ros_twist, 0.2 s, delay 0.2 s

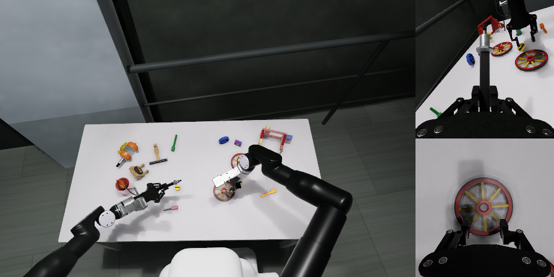R 424 -123 75, -8 30 -95, 93 37 4, 40. L 401 164 169, 50 -83 -25, -83 -38 -42, 12. Camera 50 -2 1277, 46 -3 -89, -6 -100 0

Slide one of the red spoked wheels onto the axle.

right_twist: {linear: {x: -0.007, y: 0.017, z: -0.015}, angular: {x: -0.09, y: 0.00, z: 0.06}}
right_gripper: {position: 0.040}
left_twist: {linear: {x: 0.000, y: 0.000, z: 0.000}, angular: {x: 0.00, y: 0.00, z: 0.00}}
left_gripper: {position: 0.000}
